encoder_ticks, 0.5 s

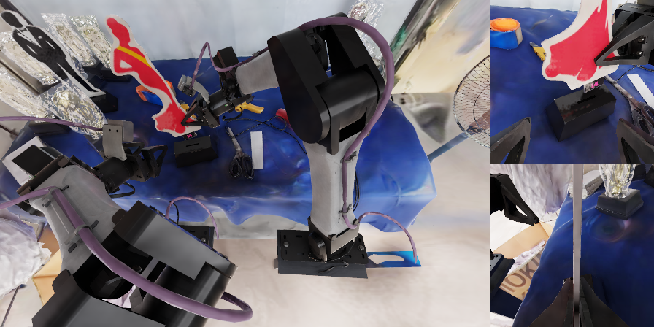R joints 32 117 77 -17 -66 -39, 295 175 148, -30 89 -35, 94 21 -26, 3. L joints 61 44 24 -48 62 55, 196 240 160, 86 -27 -44, -22 -96 16, 69. Camera -59 -25 552, 48 6 -87, 5 -100 -4
2411,3381,2923,1854,1300,1606,3,2744,2546,2319,1499,2753,2674,69

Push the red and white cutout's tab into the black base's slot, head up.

2412,3378,2905,1858,1325,1613,0,2789,2556,2306,1444,2849,2763,70
